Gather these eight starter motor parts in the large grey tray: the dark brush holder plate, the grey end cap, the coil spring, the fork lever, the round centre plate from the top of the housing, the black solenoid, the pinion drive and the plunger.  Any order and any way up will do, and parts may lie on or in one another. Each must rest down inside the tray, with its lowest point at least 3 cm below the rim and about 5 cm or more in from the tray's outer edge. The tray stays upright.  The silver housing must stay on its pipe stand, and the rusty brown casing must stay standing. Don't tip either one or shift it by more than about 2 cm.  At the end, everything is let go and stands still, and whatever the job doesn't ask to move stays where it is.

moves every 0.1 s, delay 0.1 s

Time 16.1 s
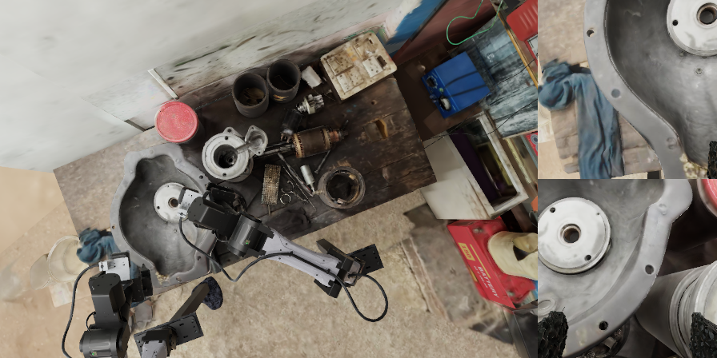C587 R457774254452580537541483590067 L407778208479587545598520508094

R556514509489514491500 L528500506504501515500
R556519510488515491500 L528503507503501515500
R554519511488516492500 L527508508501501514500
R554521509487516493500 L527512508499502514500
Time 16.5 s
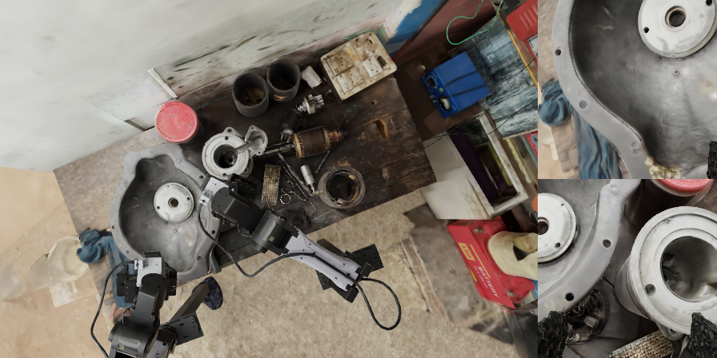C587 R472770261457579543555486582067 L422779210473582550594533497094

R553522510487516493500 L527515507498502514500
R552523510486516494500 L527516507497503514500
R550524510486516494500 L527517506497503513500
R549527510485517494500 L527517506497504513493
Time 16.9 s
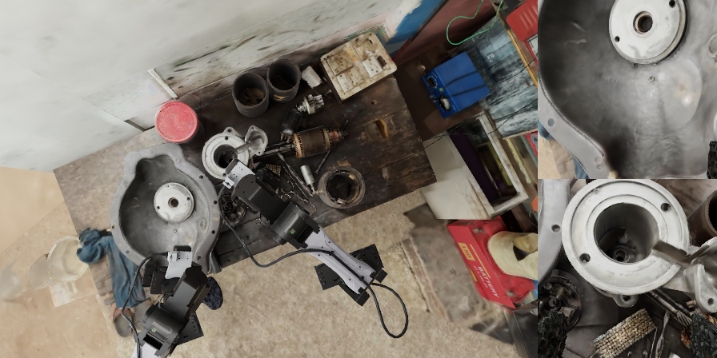C587 R484768268462579548567488573067 L433784213470581550591541489094

R547529510484517494500 L528515506497505512493
R546529510483517495500 L528514507497505512500
R545531511482516496505 L530512509498505510493
R544531510481516496505 L531511510499506510493
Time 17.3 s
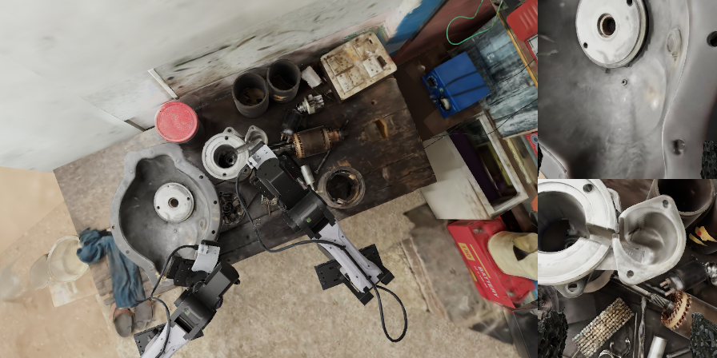C587 R497768277470580552580491560070 L445792215466581548585548478084

R542532510481516497500 L531511509499506509500
R540533510481515497500 L533511509499507509493
R538534513481515498500 L534511508500507509493
R536535515480515499500 L535511508500507509500
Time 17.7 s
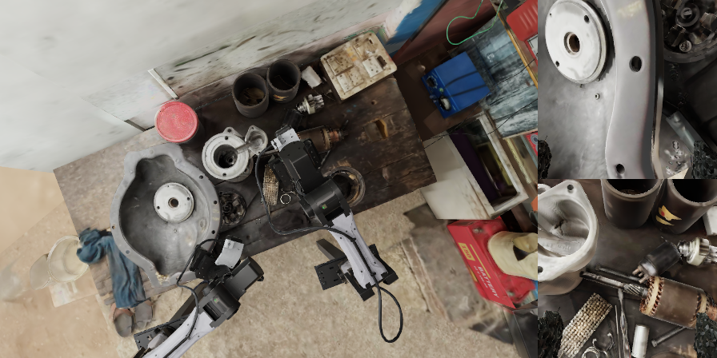C587 R511769285478582553589495546072 L458798217465581547579552468075

R533538517480515499500 L535512506500506508493
R532540518481515500500 L535512506500506507493
R531541517481515500500 L534512504500506507500
R528539515482514501500 L530518507497506508500
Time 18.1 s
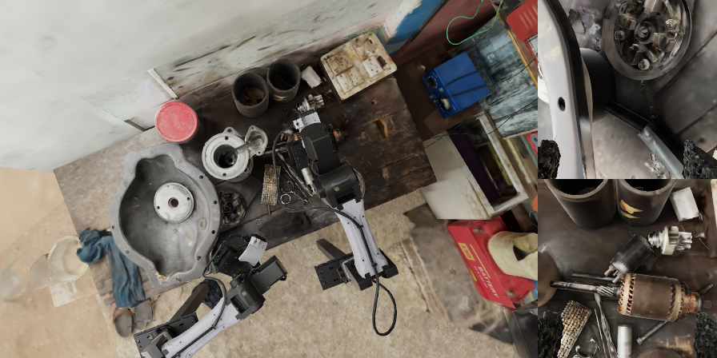C587 R523773295486584552596499529072 L473804219467581549573555459068

R523538514484513501500 L526523509495507509500
R519538511485511501500 L520527510492507510500
R519542514487512502500 L510531513488508510500
R521546519488513503500 L503533516485509510500
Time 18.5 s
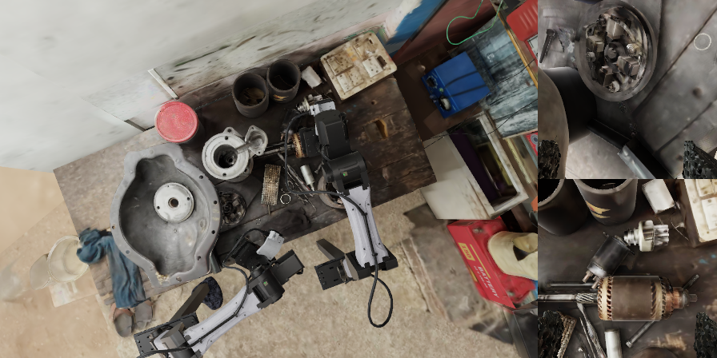C587 R530776301490585552598501518072 L480813223464582545567556451068

R516545514488510503500 L495536518482509509500
R508544506487506502500 L489536521482508508500
R501540499486503501500 L490527516485506506500
R498537496486502501500 L493523512487507505500
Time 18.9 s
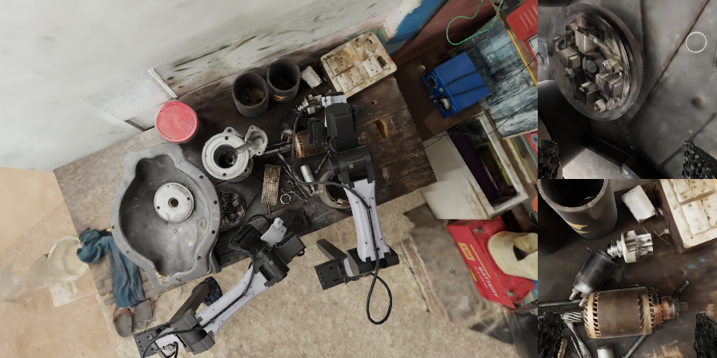C587 R534778305492584554599502512072 L478822228461585536561553441068

R499537495486502501500 L496519509488507504500
R499537494485501500500 L495520508489506504500
R499538494485501500500 L492519508489505504500
R499538493485501500500 L493515505491503503500
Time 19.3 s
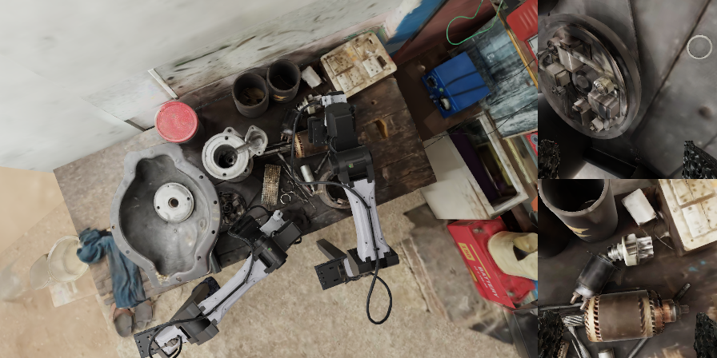C587 R533777305491583555599503512072 L477827231461587531557549434068

R499538493485501500500 L494512503493503502500
R499538493485501500500 L495511502494503502500
R499538493485501500500 L494512501494503502500
R499538493485501500500 L492515501494502503500
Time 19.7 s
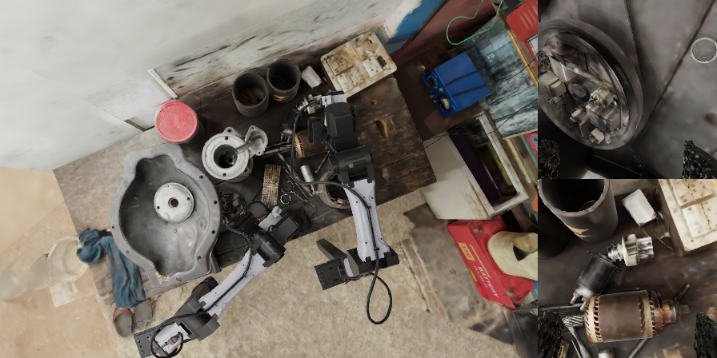C587 R533779306491584553599503511072 L477829233462588529555547431068

R500535493486501500500 L490517501493502503500
R501525492488501500500 L490517499493502503500
R502512492493501500500 L490517497493502504500
R502503493496500500500 L492515496494501504500
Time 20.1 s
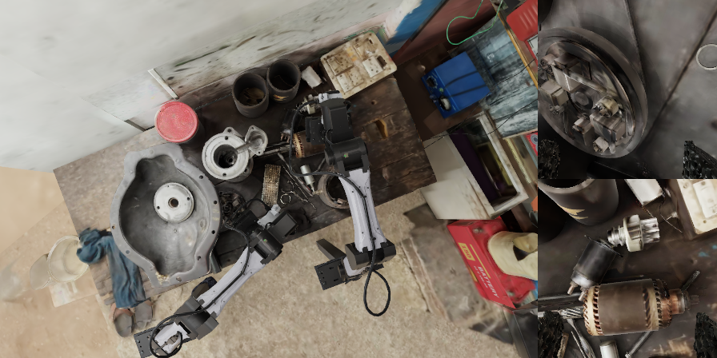C587 R533786305492588546599504511072 L476830235463588529555546430068

R503502493497500500500 L493513495494501504500
R503501494497500500500 L493512495494501504500
R503501494497500500500 L493512495494501504500
R503501494497500500500 L493512495495501504500
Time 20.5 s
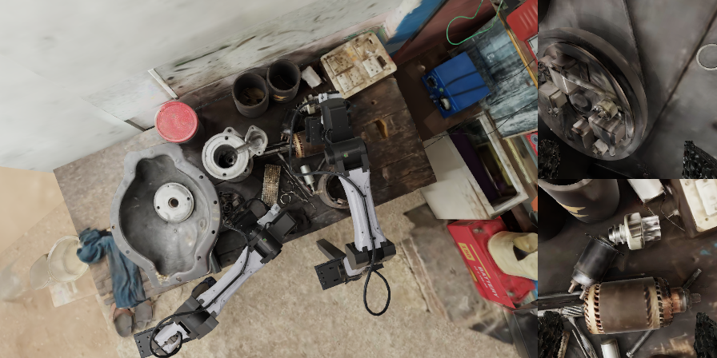C587 R532786305491588546599504511072 L476830235463588529554546430068

R503501494497500500500 L493512495495500504500
R503501494497501499500 L492512495495500504500
R504501494497501499500 L492512495495500504500
R504501494497501499500 L492512495495500504500
R504501494 L492512495495500504500
R503501494 L492511495495500504500
R504501494 L492511495495500504500
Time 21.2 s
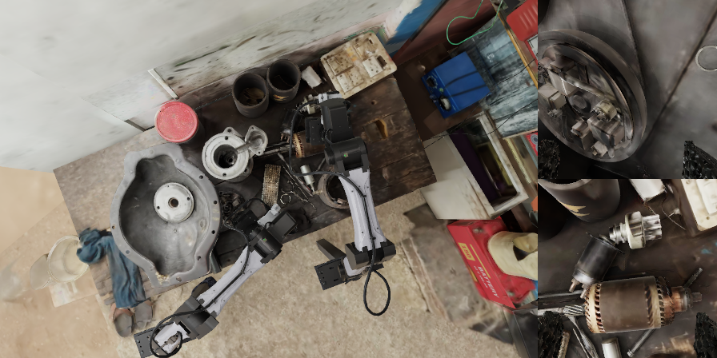C587 R532787305491589546599505511072 L476831235463588529554546429068

R503501495 L493510495495500504500
R504501494 L493509495495500504500
R504501494 L493508496495500503500
R503501494 L493507496495500503500
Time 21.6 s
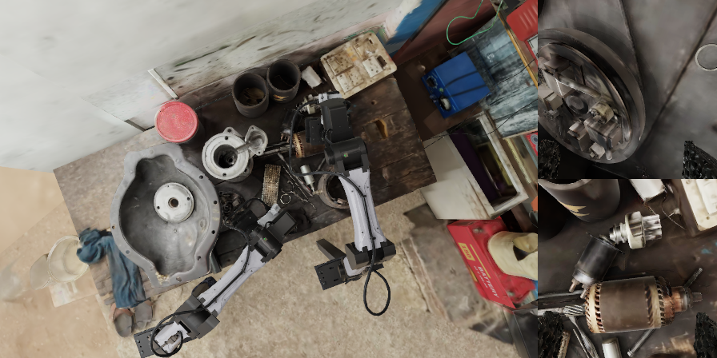C587 R532787305491589546599505511072 L476832234462588528554545429068

R504501494 L494506496496500503500
R504501495 L494506496496500503500
R504501494 L494506495496501503500
R503501494 L494506495496501503500
R503501494 L494506495496500503500
R504501494 L495505496496500503500
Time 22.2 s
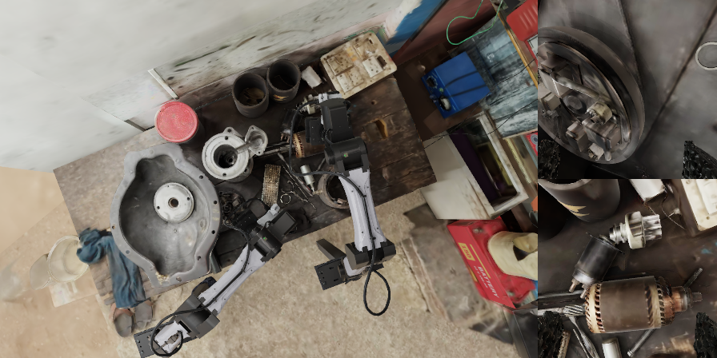C587 R532787305491589546599505511072 L475832234462588527554545429068

R504501495 L495505496496500503500
R504501494 L495505496497500503500
R503501495 L495504496497500503500
R503501494 L495504496497500503500
R504507498497493496500 L491506499498499503495
R504512501497485493500 L486507502500498503495
R504518505497478490500 L482514504500498503500
R503522507497474489500 L479518507500498503500
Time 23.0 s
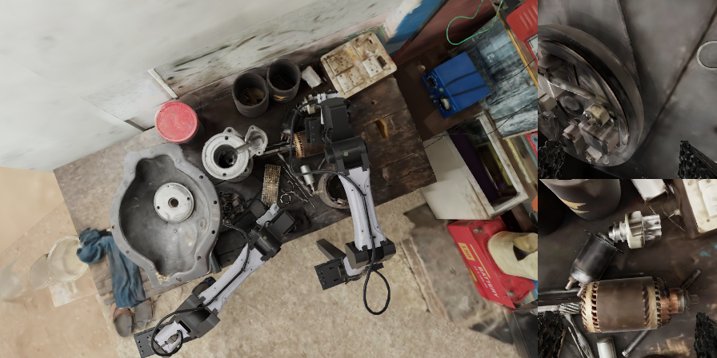C587 R533790306491590543598500522072 L472836234460588525554545429064

R502522508498472488500 L481516509
R501521509500470489500 L484513510
R500519511501470489500 L487510509502501501500
R501520512501470490500 L489507508503502501500
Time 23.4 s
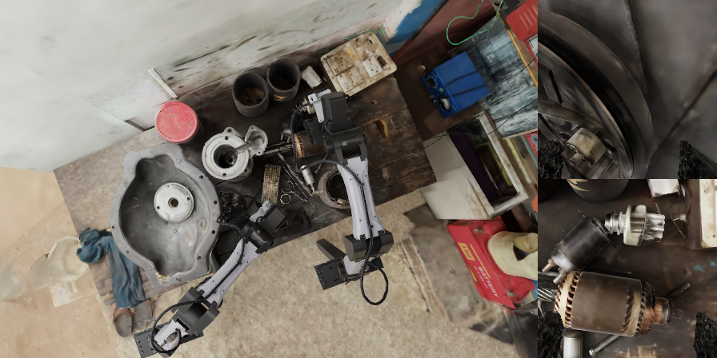C587 R533796308490592539588490546072 L468843236460588524555544430064

R501520513500469490500 L493501504503502501500
R501519513500469490500 L498497500502501501500
R501515513501469491500 L500495499501501500460
R500508515503469492500 L501495498501501500460
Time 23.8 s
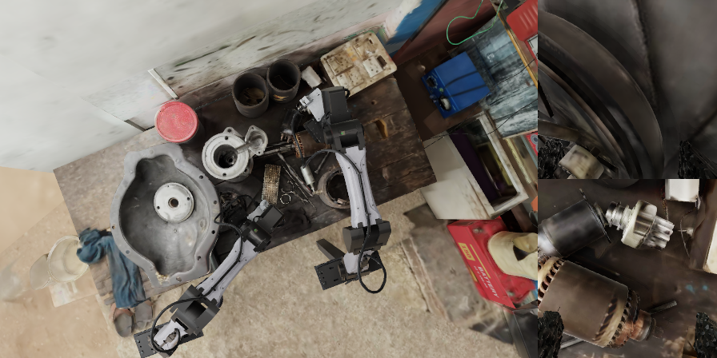C587 R534805311489594532571485569072 L466842237457586528553549431046

R500501514504472494500 L507482495499501499460
R500500513504474495500 L513471493498501498460
R500501510503477495500 L516457493498501498460
R500500507502482497500 L513457495499501501460
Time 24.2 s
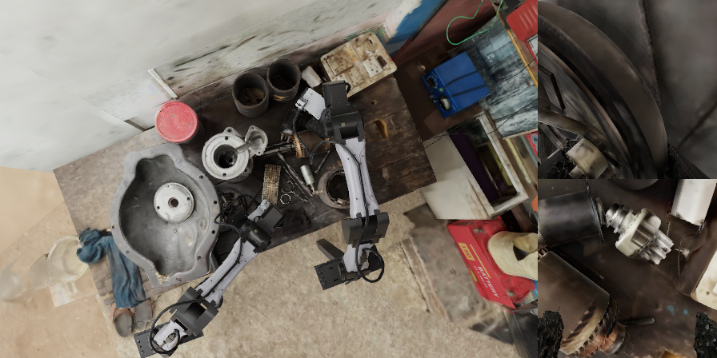C587 R534807314487594532554480582072 L470839237462589525556544429045

R500502508502480496500 L515456494500506503490
R501504510502476495500 L515459492498510505490
R501507512502472494505 L514462489497517506490
R501510511501470494505 L513462489497523507490
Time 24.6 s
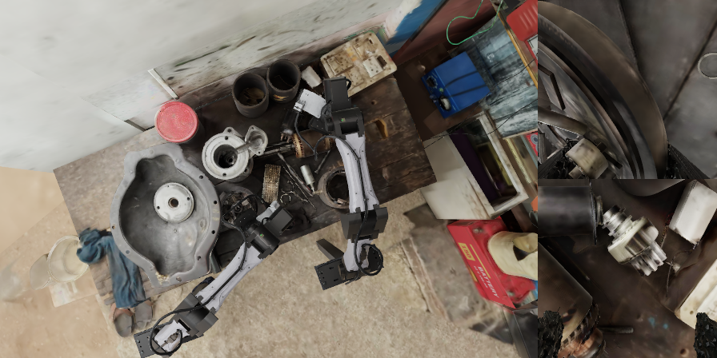C587 R535809318485594532536475590074 L478830236467591527552541425044

R501512509500470494500 L509462488497527507490
R501512507499469494500 L508456489499529507490
R500515505499469494500 L508448493502530505490
R499518504499468494500 L508440494505531503490
